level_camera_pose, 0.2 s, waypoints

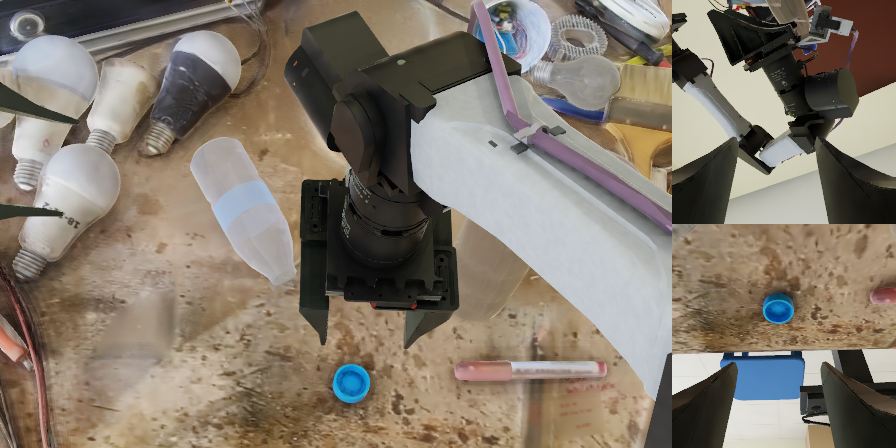R 87 607 263, 2 100 4, 100 -2 -1, 62. L -141 492 319, 93 36 9, 11 -50 86, 58. Camera 703, 9 86 50, 99 -10 0
R522652316502600504600498499062 L465623330593536509511450586058

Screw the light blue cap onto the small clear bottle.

R522655314501600501600499504062 L465623330593535509511450586058
